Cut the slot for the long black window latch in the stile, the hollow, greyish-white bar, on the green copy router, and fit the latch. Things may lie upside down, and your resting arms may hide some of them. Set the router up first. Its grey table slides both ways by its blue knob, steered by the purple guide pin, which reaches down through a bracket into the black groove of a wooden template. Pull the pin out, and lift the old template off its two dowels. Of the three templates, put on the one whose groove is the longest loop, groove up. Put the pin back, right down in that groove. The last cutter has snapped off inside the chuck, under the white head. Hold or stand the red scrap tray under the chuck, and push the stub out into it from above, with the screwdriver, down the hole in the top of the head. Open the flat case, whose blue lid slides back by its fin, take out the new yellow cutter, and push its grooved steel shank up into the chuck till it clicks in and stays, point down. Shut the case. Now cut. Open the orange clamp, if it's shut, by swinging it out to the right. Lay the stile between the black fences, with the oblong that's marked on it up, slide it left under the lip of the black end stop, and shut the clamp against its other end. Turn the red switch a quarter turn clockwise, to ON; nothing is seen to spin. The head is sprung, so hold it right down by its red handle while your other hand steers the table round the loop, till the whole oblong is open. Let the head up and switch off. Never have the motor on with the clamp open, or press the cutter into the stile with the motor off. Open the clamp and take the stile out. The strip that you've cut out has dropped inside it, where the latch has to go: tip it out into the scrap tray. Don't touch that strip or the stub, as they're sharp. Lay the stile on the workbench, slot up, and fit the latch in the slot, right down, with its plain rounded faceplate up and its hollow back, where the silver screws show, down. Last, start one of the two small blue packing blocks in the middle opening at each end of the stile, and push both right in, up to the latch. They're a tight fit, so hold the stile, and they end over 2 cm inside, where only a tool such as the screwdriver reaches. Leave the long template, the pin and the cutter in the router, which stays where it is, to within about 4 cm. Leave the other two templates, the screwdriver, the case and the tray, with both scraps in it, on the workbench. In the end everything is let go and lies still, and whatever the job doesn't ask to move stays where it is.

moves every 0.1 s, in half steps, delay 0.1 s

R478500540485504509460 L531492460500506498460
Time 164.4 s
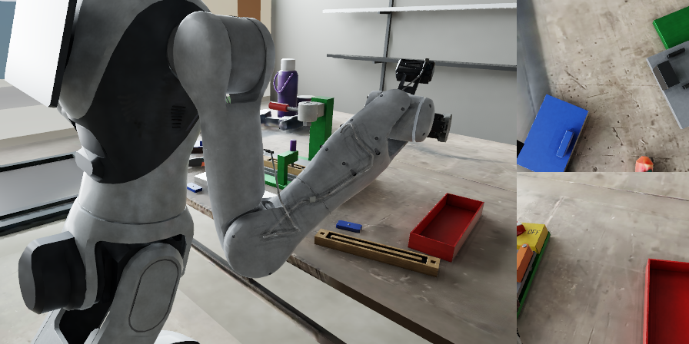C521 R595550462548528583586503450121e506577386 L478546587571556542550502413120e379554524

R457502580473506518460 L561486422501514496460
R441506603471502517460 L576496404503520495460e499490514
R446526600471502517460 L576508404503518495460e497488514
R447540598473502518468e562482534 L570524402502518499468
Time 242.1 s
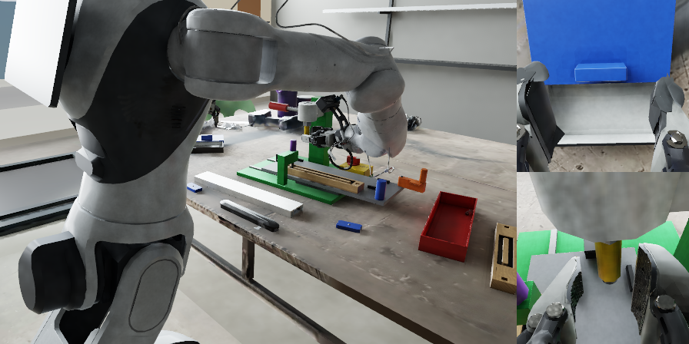C521 R538577530429519568569502572035e557518430 L452591611491589544599504512061e397490556

L500548502e535504507
L500534500e534494504
L497522503
L499508504500498500460
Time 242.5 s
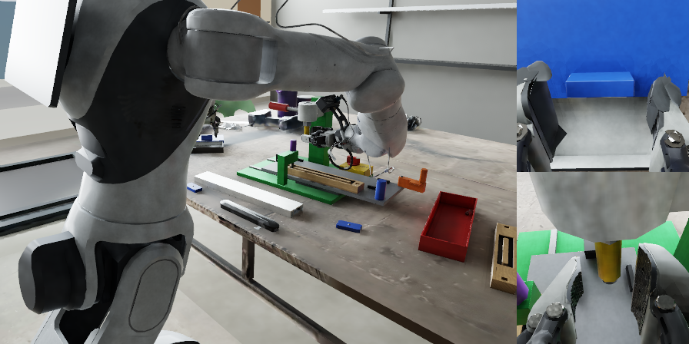C521 R538577530429519568569502572035e557518430 L452600610491589544599504512059e402491557

L500504502500498500460
L501500502500500500460
L502502500500500500460
L502502500500500500460
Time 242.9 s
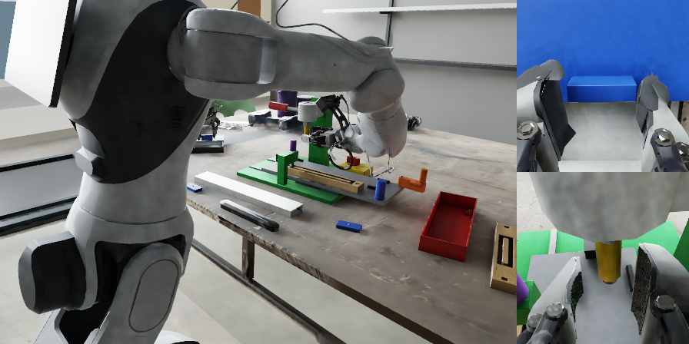C521 R538577530429519568569502572035e557518430 L452600611490589544599504513045e403491557

L500502498500500500460
L500502498
hold
L501502488
L503504478
L505504462e507486498
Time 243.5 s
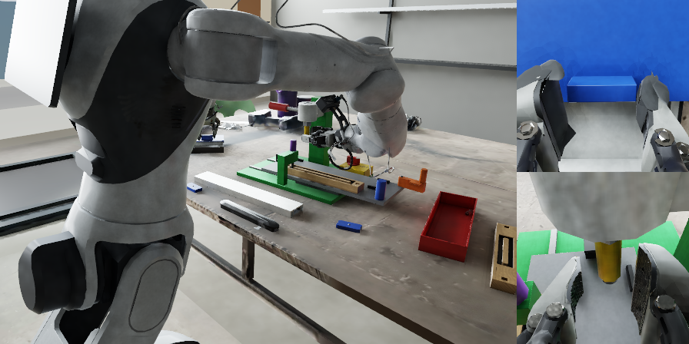C521 R538577530429519568569502572035e557518430 L452600609490589544599504513045e403491557

L506504450e507480498
L508504444
L508504444
L508504444
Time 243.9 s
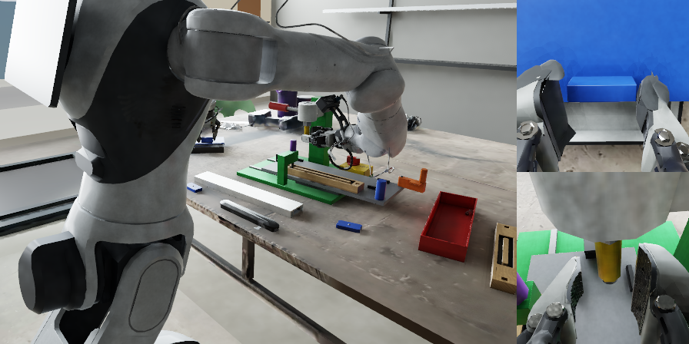C521 R538577530429519568569502572035e557518430 L453600600490589545599504513045e403488556

L508506444e513482497
L505506456e521476497
L504504468
L500504482
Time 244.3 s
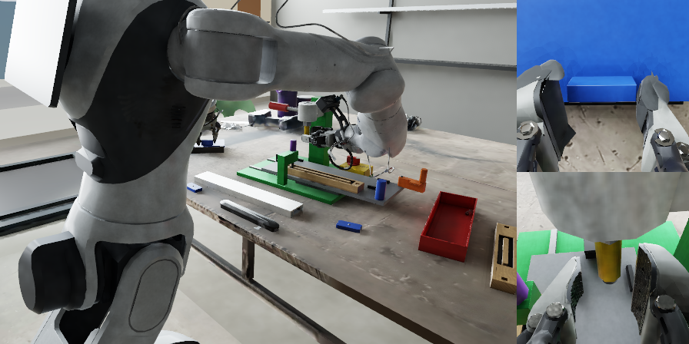C521 R538577530429519568569502572035e557518430 L454600593490589545599504513045e405486556

L500506490
L500506492498500500518
L500504492498500500518
L500504494498500500515
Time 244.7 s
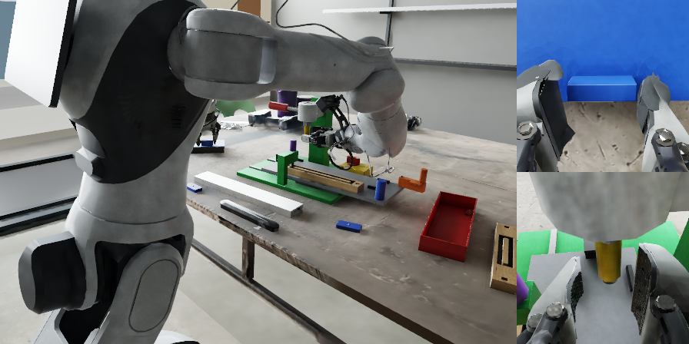C521 R538577530429519568569502572035e557518430 L455601591490589544599504513058e405486556

hold
hold
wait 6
L502466490500508500500
L507432481500516498500
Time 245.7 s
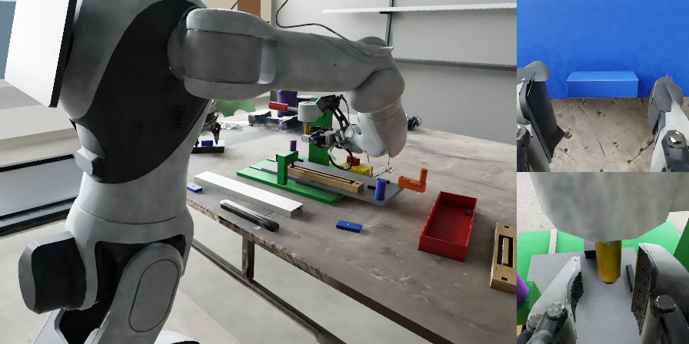C521 R538577530429519568569502572035e557518430 L454600591491589544599505512061e404485556

L514446468501528494514
L517476457503536495514e483462485
L514494437501544494508e491462485
L517494432503556495500
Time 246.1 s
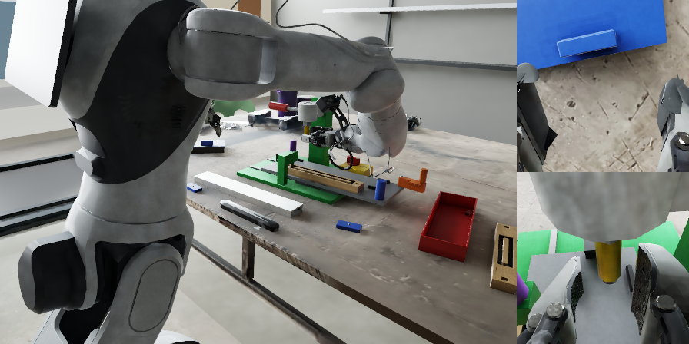C521 R538577530429519568569502572035e557518430 L459592583507588546599501484074e397479553

L515498423503556495500
L515498423503556495500
L517500424501556494500
L517500426501556494500
